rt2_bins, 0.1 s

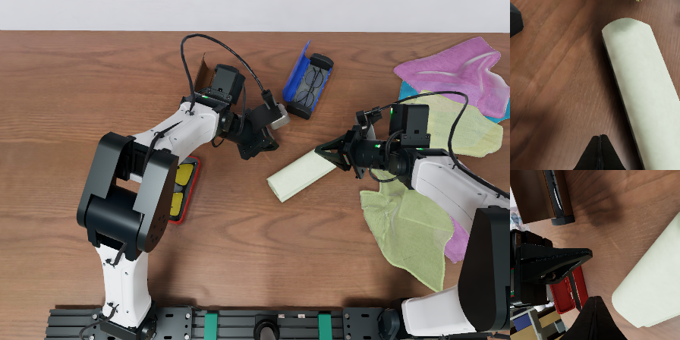R 356 -118 110, 33 77 -54, -30 -45 -84, 0. L 385 -17 64, -1 -72 -69, -92 -27 29, 0. Camera 60 33 796, 34 -1 -94, 0 -100 1

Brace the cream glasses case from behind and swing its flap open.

0 113 127 123 124 130 127 255 124 128 127 125 130 114 255
